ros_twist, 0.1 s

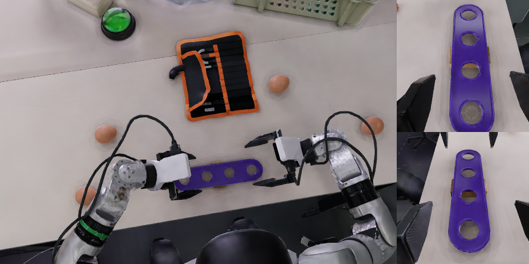R 224 -100 63, 0 93 -37, 100 0 -1, 81. L 224 31 62, -1 -81 -58, -100 0 2, 71. Camera 68 50 933, 28 -5 -96, -17 -99 0

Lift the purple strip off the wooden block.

right_twist: {linear: {x: 0.000, y: 0.000, z: 0.000}, angular: {x: 0.00, y: 0.00, z: 0.00}}
right_gripper: {position: 0.081}
left_twist: {linear: {x: -0.003, y: -0.034, z: -0.089}, angular: {x: 0.00, y: 0.00, z: -0.04}}
left_gripper: {position: 0.070}
